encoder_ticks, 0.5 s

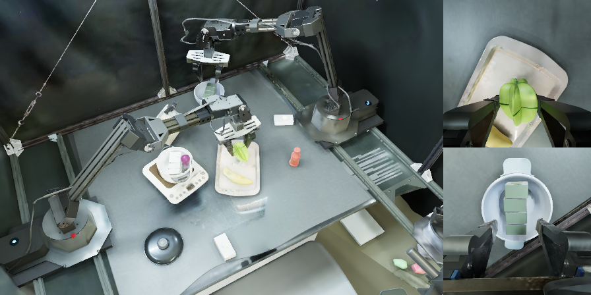R joints -46 23 -9 0 75 84, 330 -139 111, 1 -1 -100, 64 77 0, 48. L joints 4 49 -43 1 80 -87, 29 -101 49, 2 -5 -100, -2 -100 5, 42. Camera -617 302 1005, 55 -29 -78, -46 -89 0
1522,2311,1942,2053,2902,3009,48,2089,2611,1556,2058,2963,1059,42

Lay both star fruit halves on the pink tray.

1522,2311,1942,2053,2902,3009,48,2095,2618,1574,2059,2941,1066,0
